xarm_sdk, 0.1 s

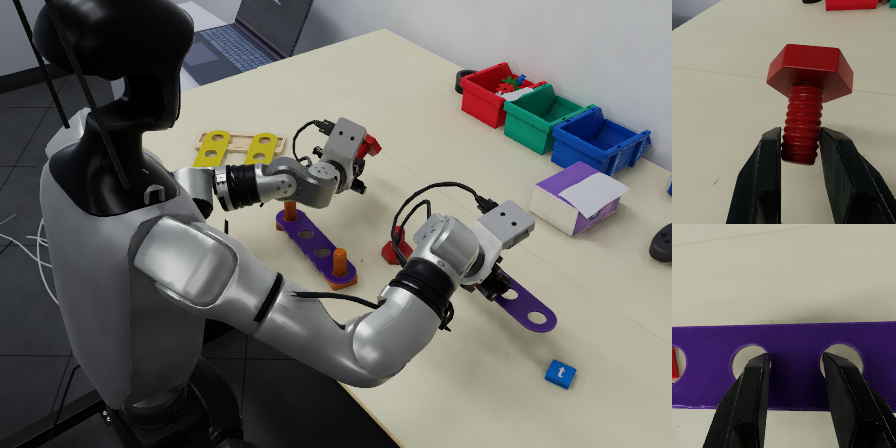R 392 -219 81, 68 -2 -73, -12 -99 -8, 30. L 436 132 76, 84 46 -30, 41 -89 -21, 21. Camera -188 -595 708, 49 61 -63, 78 -63 0
right.set_servo_cartesian([392.5, -218.9, 81.4, -173.7, -42.6, -11.0])
right.set_gripper_position(308)
left.set_servo_cartesian([435.6, 131.8, 75.7, -145.3, -68.7, -8.0])
left.set_gripper_position(217)

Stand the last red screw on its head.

right.set_servo_cartesian([392.4, -219.1, 81.2, -173.7, -42.6, -11.0])
right.set_gripper_position(0)
left.set_servo_cartesian([432.8, 131.3, 89.5, -123.0, -68.1, -29.8])
left.set_gripper_position(0)
